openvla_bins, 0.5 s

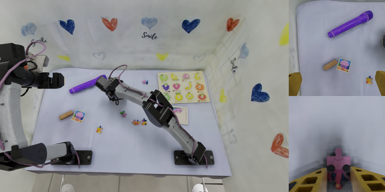R -152 -7 1003, 0 4 100, 98 -22 1, 28. L -407 -61 703, -1 0 100, 100 -1 1, 94. Camera 907, 1 -46 -89

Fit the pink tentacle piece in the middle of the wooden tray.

168 142 119 122 132 134 61 128 128 128 128 128 128 255
